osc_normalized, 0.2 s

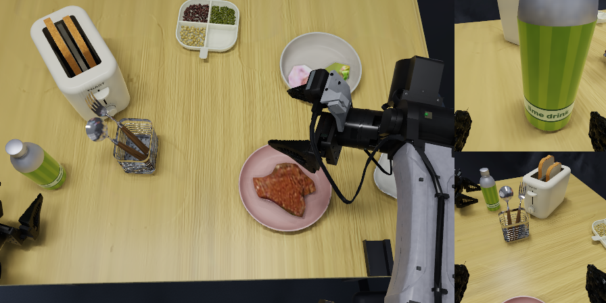R 319 -127 299, 34 86 -38, 93 -38 -1, 93. L 271 393 65, 94 -28 -21, -29 -96 -4, 93. Camera 40 -28 873, 36 -1 -93, -2 -100 0

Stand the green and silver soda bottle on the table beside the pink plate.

[0.000, 0.000, 0.000, 0.000, 0.000, 0.000, -0.99, -0.084, 0.027, 0.020, 0.002, 0.001, -0.004, -1.00]
